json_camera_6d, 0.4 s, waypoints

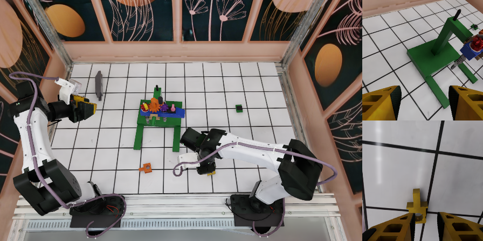R 81 178 927, -7 46 88, -16 -88 45, 23. L -324 -59 842, 63 -24 74, 76 39 -52, 45. Camera 967, 1 -49 -87
{"right": {"position": [0.081, 0.178, 0.927], "rotation": [-0.984, 0.116, -0.135, -0.165, -0.879, 0.448], "gripper": 0.023}, "left": {"position": [-0.324, -0.059, 0.842], "rotation": [0.167, -0.889, -0.427, 0.762, 0.391, -0.516], "gripper": 0.045}}

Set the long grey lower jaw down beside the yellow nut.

{"right": {"position": [0.087, 0.107, 0.889], "rotation": [-0.910, -0.373, -0.181, 0.256, -0.849, 0.463], "gripper": 0.024}, "left": {"position": [-0.380, -0.107, 0.986], "rotation": [0.029, -0.986, -0.164, 0.967, 0.069, -0.245], "gripper": 0.046}}
